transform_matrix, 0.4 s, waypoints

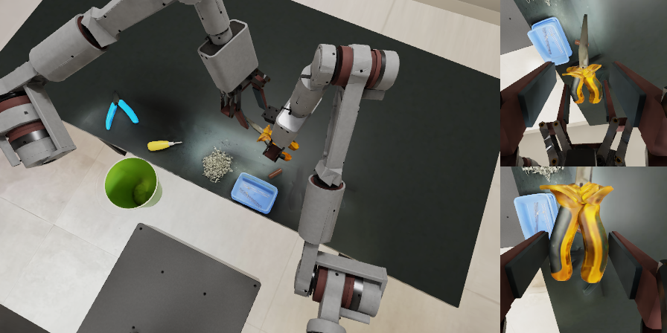R 550 -151 198, 1 8 -100, 99 -15 0, 55. L 569 -76 248, -12 -35 -93, 96 -29 -1, 50. Camera 310 -190 831, 25 12 -96, 42 -91 0
right matrix: 0.151 0.989 0.010 0.550 0.985 -0.151 0.084 -0.151 0.084 -0.003 -0.996 0.198; gripper: 0.055
left matrix: 0.270 0.956 -0.117 0.569 0.889 -0.295 -0.351 -0.076 -0.370 -0.009 -0.929 0.248; gripper: 0.050

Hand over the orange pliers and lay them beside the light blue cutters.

right matrix: 0.142 0.990 0.012 0.550 0.986 -0.142 0.084 -0.146 0.085 0.000 -0.996 0.210; gripper: 0.014
left matrix: 0.268 0.956 -0.117 0.569 0.888 -0.293 -0.354 -0.076 -0.372 -0.009 -0.928 0.248; gripper: 0.052
